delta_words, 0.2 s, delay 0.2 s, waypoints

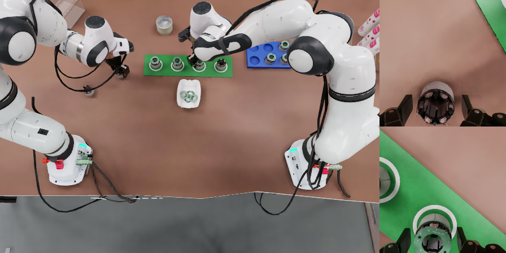R 61 1105 690, 1 100 -1, 76 0 65, 63. L -333 1115 639, 0 100 0, 83 0 -56, 64. Camera 1142, 1 95 31, 100 -1 0

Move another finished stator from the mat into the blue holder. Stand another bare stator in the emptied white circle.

R right 0 tipaway 0 close 42 L right 0 tipaway 0 close 42
